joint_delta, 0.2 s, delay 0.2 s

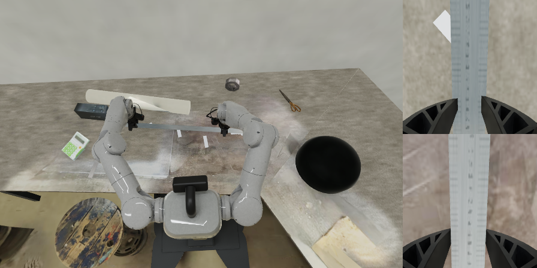R joints -147 73 111 -81 73 22 41, 507 -194 40, 12 -1 -99, 99 -11 12, 31. L joints 160 61 -115 -50 -50 -7 -58, 570 357 42, 13 -1 -99, -99 10 -13, 31. Camera -140 -47 1257, 46 0 -89, -4 -100 -2

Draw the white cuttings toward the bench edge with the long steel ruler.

R426532505628480468490469 L595545472657478465510469
